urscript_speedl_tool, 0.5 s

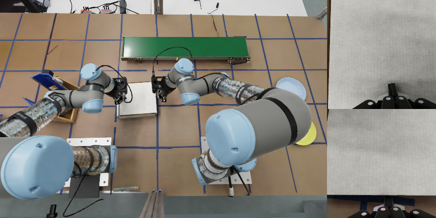R -23 940 384, -37 93 -4, -10 0 99, 0. L -215 920 366, 26 96 3, 9 1 -100, 1. Camera 987, 1 95 31, 100 -1 0

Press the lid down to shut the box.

speedl(in_tool([0.000, 0.000, -0.001, 0.00, 0.00, 0.00]), a=5) # right
rq_move(254) # right
speedl(in_tool([-0.043, -0.002, -0.031, 0.00, 0.00, 0.00]), a=5) # left
rq_move(254) # left
